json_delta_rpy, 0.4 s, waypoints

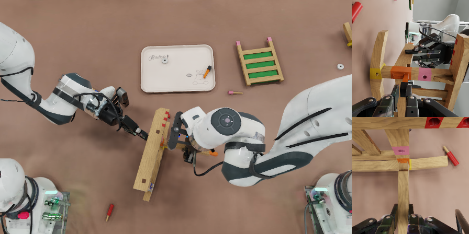R 159 -11 81, 7 25 -96, 97 -24 1, 16. L 203 143 88, -55 -83 -7, 0 -8 100, 12. Camera -82 7 1034, 35 2 -94, -1 -100 -2

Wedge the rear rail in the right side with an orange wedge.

{"right": {"position": {"x": -0.7, "y": 0.4, "z": -0.7}, "rotation": {"roll": 0.4, "pitch": 0.5, "yaw": 0.1}, "grip": 0.00}, "left": {"position": {"x": -4.1, "y": -15.7, "z": -1.1}, "rotation": {"roll": -0.6, "pitch": -0.6, "yaw": 0.2}, "grip": 0.00}}
